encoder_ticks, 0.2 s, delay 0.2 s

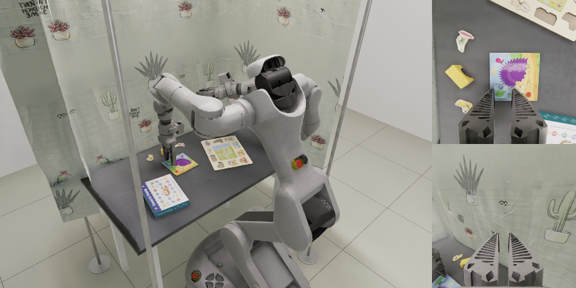R joints -50 -29 10 -123 29 -48 17, 671 -221 293, 88 38 -28, 39 -92 0, 27. L joints -48 1 144 -61 -70 30 -43, 563 77 27, 0 0 -100, -100 -1 0, 49. Base. Camera -673 810 1103, 63 -54 -56, -65 -76 0
1477,1721,2157,649,2379,1499,2241,27,1500,2064,3688,1353,1251,2392,1560,49,0,0,2048

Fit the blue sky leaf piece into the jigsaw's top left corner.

1477,1721,2157,649,2379,1499,2241,28,1504,2063,3688,1357,1256,2395,1559,45,0,0,2048
